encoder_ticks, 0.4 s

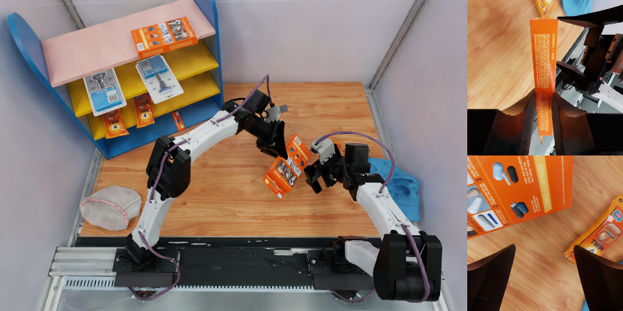R joints -2 63 32 -17 -28 -33, 275 -251 93, 59 45 -67, 65 -76 6, 90. L joints -42 128 115 -42 41 -30, 308 -130 161, -12 -77 -63, -35 -56 75, 21. Camera -159 2 961, 50 3 -86, 1 -100 -3
2026,2769,2409,1853,1735,1670,90,1576,3508,3357,1566,2510,1706,21

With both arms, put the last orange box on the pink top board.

1991,2800,2262,2356,2033,2029,90,1660,3004,2836,1866,2291,1403,0
